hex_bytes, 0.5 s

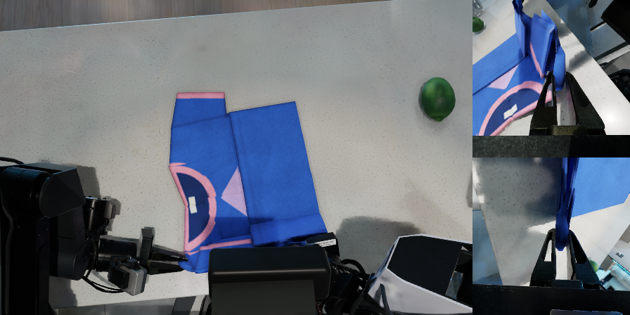R 142 927 73, -10 84 53, -17 -54 82, 12. L -100 954 43, 95 30 -7, -20 42 -89, 12. Camera 1014, 0 97 25, 100 0 0

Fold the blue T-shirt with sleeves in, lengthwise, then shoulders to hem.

7FA7DB80F8217F27FDB3F7FE81C80E7EA80D817B3F
